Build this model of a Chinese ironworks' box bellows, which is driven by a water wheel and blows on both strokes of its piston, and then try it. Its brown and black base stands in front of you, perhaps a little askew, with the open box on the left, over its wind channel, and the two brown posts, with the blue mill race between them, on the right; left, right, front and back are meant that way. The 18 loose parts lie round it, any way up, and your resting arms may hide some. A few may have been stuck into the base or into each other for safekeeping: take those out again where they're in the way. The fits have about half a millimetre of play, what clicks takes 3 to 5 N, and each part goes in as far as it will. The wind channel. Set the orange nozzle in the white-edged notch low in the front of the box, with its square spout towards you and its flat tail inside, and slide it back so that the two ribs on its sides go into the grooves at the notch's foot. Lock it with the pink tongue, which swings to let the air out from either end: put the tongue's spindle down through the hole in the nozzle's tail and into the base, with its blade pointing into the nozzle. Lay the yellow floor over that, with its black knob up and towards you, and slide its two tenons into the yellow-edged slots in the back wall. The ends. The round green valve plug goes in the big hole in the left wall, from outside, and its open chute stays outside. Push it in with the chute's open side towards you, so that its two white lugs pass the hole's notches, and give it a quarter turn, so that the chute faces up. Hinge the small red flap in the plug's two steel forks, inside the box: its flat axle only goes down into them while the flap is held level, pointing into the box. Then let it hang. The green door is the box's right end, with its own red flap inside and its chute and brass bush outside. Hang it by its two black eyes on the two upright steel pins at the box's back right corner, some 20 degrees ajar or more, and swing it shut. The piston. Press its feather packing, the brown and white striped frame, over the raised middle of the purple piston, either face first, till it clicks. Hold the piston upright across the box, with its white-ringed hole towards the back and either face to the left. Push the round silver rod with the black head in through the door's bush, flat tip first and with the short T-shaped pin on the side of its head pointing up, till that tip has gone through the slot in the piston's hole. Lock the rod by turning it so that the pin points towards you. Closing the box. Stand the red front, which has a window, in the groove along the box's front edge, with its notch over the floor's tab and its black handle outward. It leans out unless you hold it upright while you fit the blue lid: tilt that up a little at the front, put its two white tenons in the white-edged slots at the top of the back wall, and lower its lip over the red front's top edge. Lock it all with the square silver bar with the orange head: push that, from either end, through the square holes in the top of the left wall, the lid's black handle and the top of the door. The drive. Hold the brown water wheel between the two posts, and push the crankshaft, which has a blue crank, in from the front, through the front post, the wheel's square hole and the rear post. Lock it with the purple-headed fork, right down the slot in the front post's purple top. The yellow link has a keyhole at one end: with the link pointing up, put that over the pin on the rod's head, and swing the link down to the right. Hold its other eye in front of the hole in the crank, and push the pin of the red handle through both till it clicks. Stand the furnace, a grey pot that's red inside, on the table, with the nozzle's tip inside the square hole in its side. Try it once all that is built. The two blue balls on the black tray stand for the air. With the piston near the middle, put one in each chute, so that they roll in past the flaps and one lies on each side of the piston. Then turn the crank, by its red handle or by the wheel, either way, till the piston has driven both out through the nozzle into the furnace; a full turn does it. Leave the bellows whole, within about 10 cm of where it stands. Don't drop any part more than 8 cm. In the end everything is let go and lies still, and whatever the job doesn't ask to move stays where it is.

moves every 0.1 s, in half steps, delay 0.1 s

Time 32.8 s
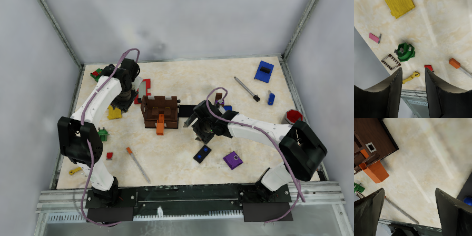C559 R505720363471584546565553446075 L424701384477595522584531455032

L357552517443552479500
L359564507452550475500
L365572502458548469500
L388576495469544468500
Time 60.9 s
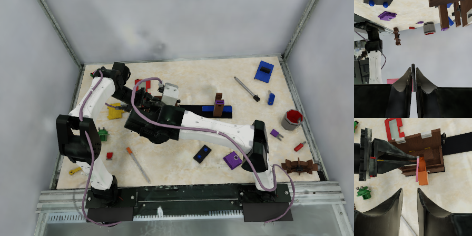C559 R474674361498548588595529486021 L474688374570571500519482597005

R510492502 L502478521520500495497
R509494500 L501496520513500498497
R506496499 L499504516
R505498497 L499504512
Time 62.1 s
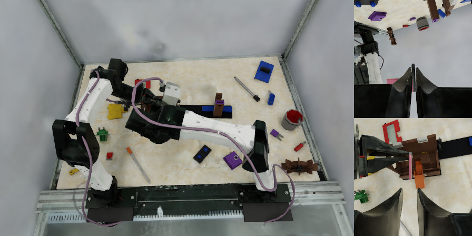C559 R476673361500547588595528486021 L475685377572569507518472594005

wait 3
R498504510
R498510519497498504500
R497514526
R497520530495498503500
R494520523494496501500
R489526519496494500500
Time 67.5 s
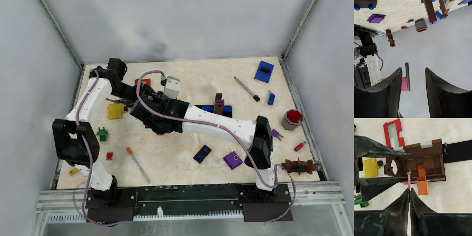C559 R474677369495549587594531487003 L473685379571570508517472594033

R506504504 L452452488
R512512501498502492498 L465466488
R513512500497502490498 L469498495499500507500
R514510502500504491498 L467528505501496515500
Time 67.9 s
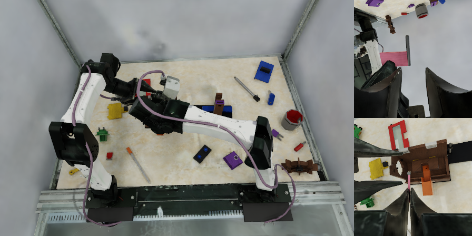C559 R473677370494548587593533487003 L472674375578563504518473594033

R514508502500504491498 L464536513503494521500
R514502502501502493498 L465538519506494522500
R512496503 L463538520506492522500
R509492505 L468538520504492522500
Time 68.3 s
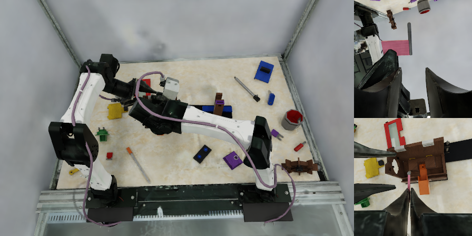C559 R474679369496550587594530487003 L471673375578562504517473595033

R506492504 L474538515504494522500
R505492502 L481536511503496521500
R504490503 L485532510503498519500
R504492503 L488526508501498515500
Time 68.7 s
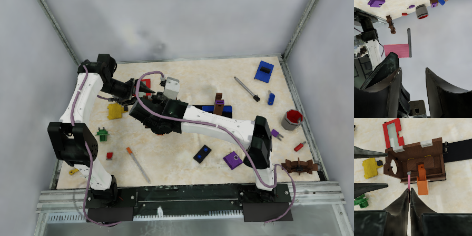C559 R475679370497550587595530486003 L468675376575566506517472594033

R503492501 L492520506501498511500
R503492501 L494514505499498507500
R502494499 L497510504
R500494500 L501506502
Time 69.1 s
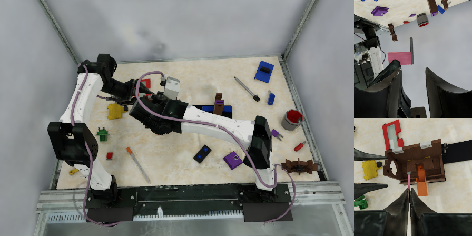C559 R475679370498549587595529486003 L467678377571570507518472594033

R500494500
R499496498
R499496498
R499494498
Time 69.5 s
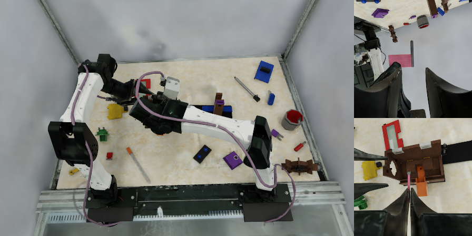C559 R475679370498549587595529486002 L467678377571570507518473594033

R499496498
R499496498
R499496498
R500496500
R499496498
R500496500 L481498503499500498540
R500496500 L460498509499500498540
L441496511499500498530
L431488509
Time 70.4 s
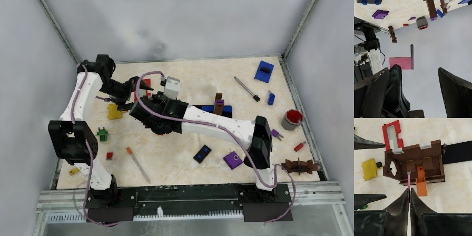C559 R475678370498549587595529486002 L462681379570571506516475596074

R495488504497500499498 L434478506505506497500
R493476508496500497498 L437474499505508497500
R486492520490496489498 L442476495505508497500
R479526535483492479498 L444480490504508498500
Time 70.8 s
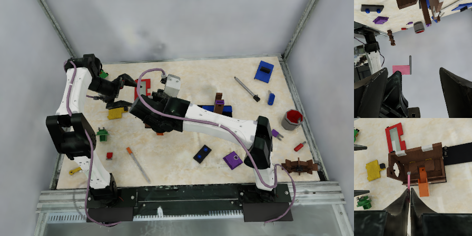C559 R474670371495547588593534487002 L451680382570571508515474595075

R478600551470488461498 L470498452506508517500
R474652557458482451498 L495514418510508538500
R476668552455478453498 L504542380517504563500
R480662541456476459498 L498552368531498581500
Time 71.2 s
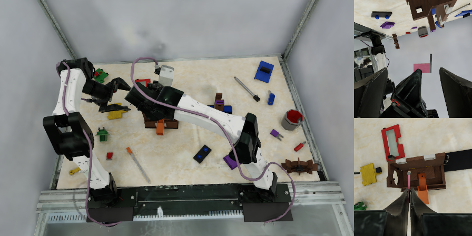C559 R472682382502556583597518486002 L448685373562578505521477595075

R485636525461478470498 L473566386545484587500
R486610518467480478498 L445584415554472587500
R486594507476484487498 L424596455559458580500
R485588501480488492498 L413596480565452573500
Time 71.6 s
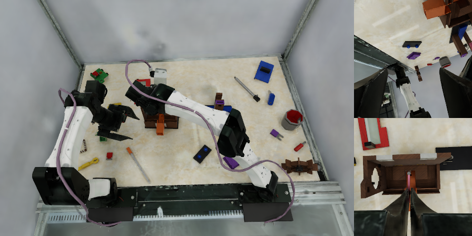C559 R473697386505566575600503491002 L447697349528593523529469591075

R483590497485490496498 L416572510564452558500
R482592495488492499498 L422550527562454545500
R483588497489494501498 L442514542545464529500
R482572500491496504498 L461494543532474520500
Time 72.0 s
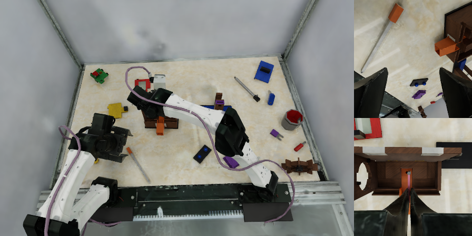C559 R473709385506569572600497494002 L438711344502588548523453585075

R479546503495498507498 L475482539521484512500
R482536504495498507498 L482484531516490510500
R486530503494498505498 L485486523512494507500
R488528499493498504498 L486488518511494508500
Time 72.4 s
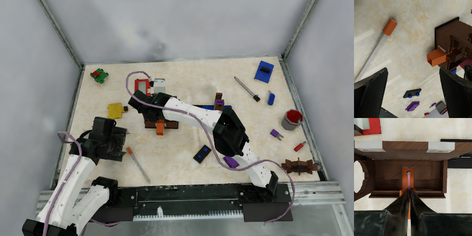C559 R472712386505568573600499494002 L437710347497585552520449584075

R490528498493498504498 L488490512508496507500
R492528497492498502498 L493492508507496505500
R494528496492498502498 L495494504
R495522498492498502498 L499496503
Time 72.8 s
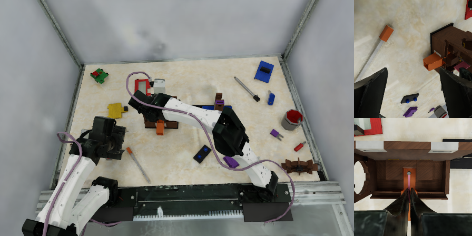C559 R471713386504569573600501494002 L435709349493583555520447583075

R495520498494498501498
R496520497
R497518499
R499514498
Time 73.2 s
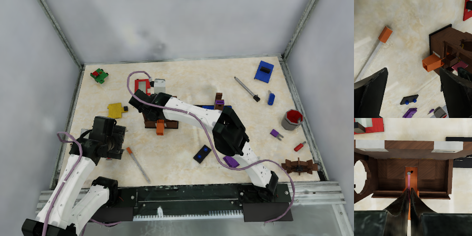C559 R471714386502570571600502495002 L435709349493583555520447582075

R501510497
hold
hold
hold
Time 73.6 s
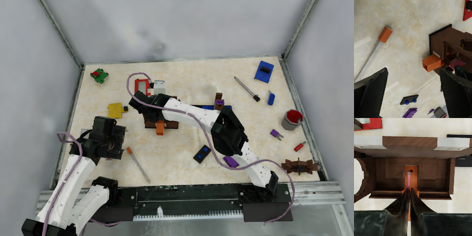C559 R471716386503571570600501495002 L435709349493583555520447582075

hold
R500496500
R500496500
R500496500
R500496500
R500496500
hold
R501504502502502499498
R501512502503502496498
R502518504503504496498
R503516505503504496498
R505522506504506494498
R505522506504506494498
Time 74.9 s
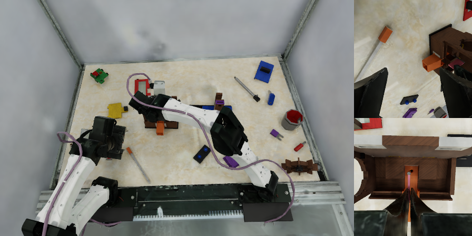C559 R471717386503571570600500495002 L435709349493583555520447582075

R505520506504506494498
R505518506505506496498
R505512506505506497498
R504508507505506497498
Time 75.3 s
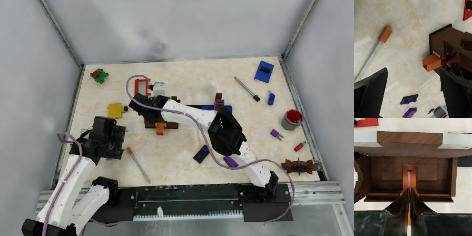C559 R471719386505571570600498495002 L435709349493583555520447582075

R504508507505506497498
R504506507505506497498
R503506505506506499498
R503502505506506499498
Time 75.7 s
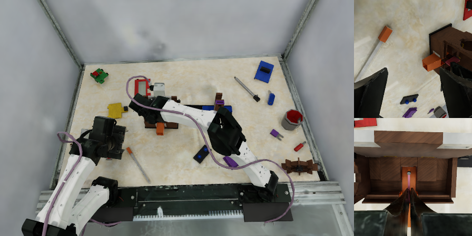C559 R471720386506571570600498494002 L435709349493583555520447582075

R503502505504506500498
R502502504504504498498
hold
hold
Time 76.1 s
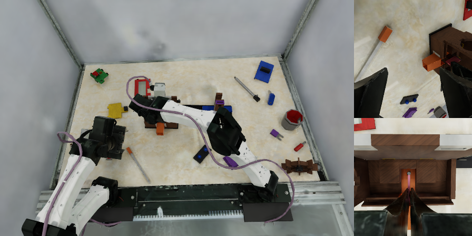C559 R472721387508569572600497492002 L435709349493583555520447582075

hold
R497494499
R496494497
R496494497
R497494499
R500494500
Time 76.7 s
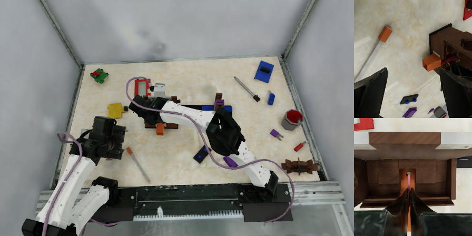C559 R471721387508569572600497492002 L435709349493583555520447582075

R502496499
R502500499
hold
R501500497
R501498497
R500498496498500501498
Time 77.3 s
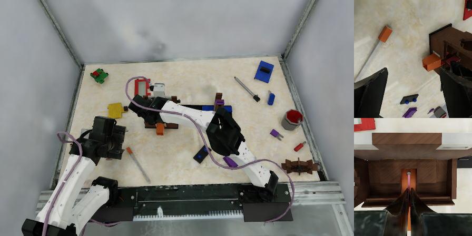C559 R471721387508569572600497492002 L435709349493583555520447582075

R498498496
R498498496
R496496495
R496498495
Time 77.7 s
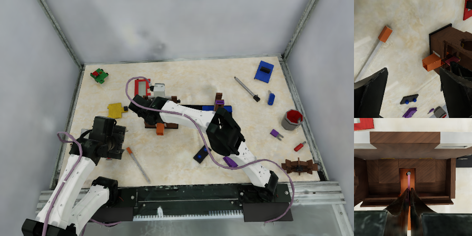C559 R472721387508569572600497492002 L435709349493583555520447582075

R496498495497498504498
R496498497
hold
hold
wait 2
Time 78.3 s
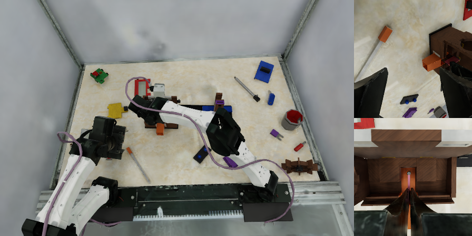C559 R471721386508570571600497492002 L435709349493583555520447582075

R499500498
hold
hold
R501504502
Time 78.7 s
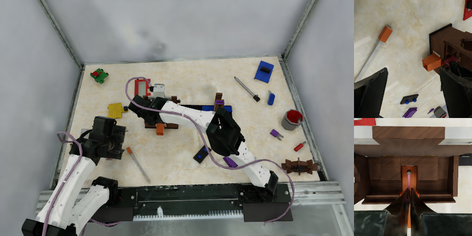C559 R471721386507570571600498492002 L435709349493583555520447583075

R501508502
R501508502
R501508502
R499504503
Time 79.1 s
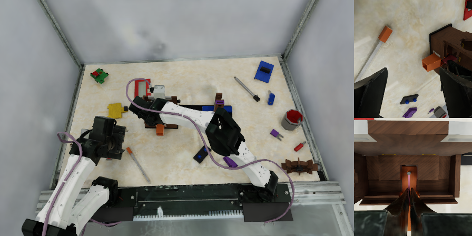C559 R471723386507570571600498493002 L435709349493583555520447583075

hold
R499502503
hold
hold
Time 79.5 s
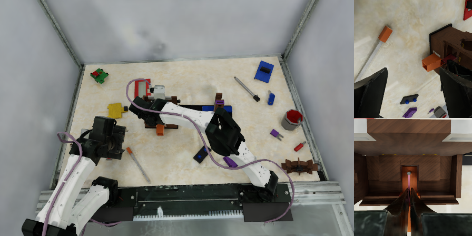C559 R471723386507570571600498493002 L435709349493583555520447583075

R501502502
hold
hold
hold
hold
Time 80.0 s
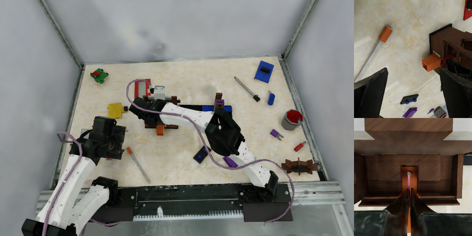C559 R471724386507570571600498493002 L435709349493583555520447583075

hold
R500504500
R500510500
R500510500
R500508500
R500510500
R500510500
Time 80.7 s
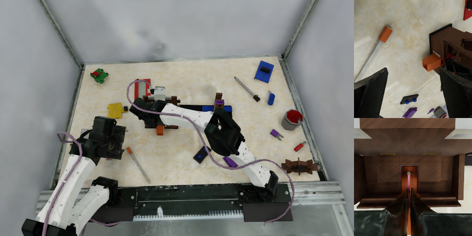C559 R471726386507570571600498492002 L435709349493583555520447583075

R500510500
R500508500
R500508500
R500506500
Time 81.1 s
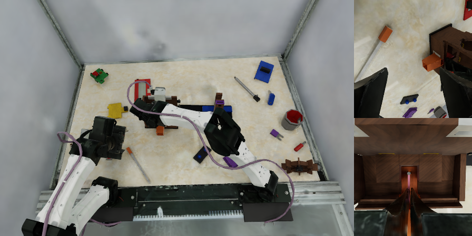C559 R471726386507570571600498492002 L435709349493583555520447583075

R499506498
R499506498
R499506498
R500504500
R500504500
hold
R499504498
R499504498
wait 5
R500504500498500501514
R500504500498500501511
R500502500498500501509
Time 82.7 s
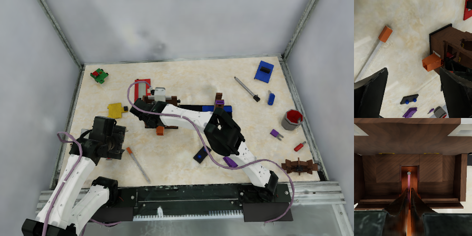C559 R471727386507570571600498493013 L435709349493583555520447583075

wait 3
R498482487
R498462472
R499446462
R500428453
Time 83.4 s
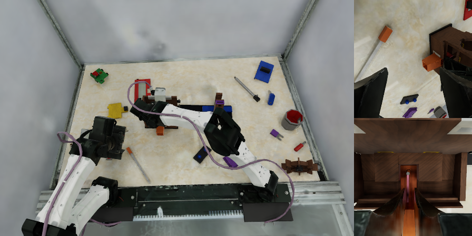C559 R471727384507571570600498493013 L435709349493583555520447583075

R500428464
R501432479
R506446495
R509456500
